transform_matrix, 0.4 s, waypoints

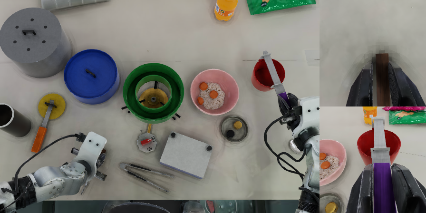R 384 -299 133, 87 33 -36, 35 -94 1, 20. L 217 157 14, 47 -18 -86, -35 -94 0, 14. Camera 93 -16 923, 29 3 -96, 10 -99 0
right matrix: 0.334 0.353 0.874 0.384 0.133 -0.935 0.328 -0.299 0.933 0.006 -0.359 0.133; gripper: 0.020
left matrix: 0.810 -0.347 0.473 0.217 -0.298 -0.938 -0.177 0.157 0.505 0.003 -0.863 0.014; gripper: 0.014

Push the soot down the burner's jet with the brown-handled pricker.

right matrix: 0.334 0.353 0.874 0.384 0.132 -0.935 0.328 -0.299 0.933 0.006 -0.359 0.133; gripper: 0.000
left matrix: 0.697 -0.591 0.407 0.220 -0.513 -0.807 -0.293 0.165 0.501 -0.005 -0.865 0.022; gripper: 0.000
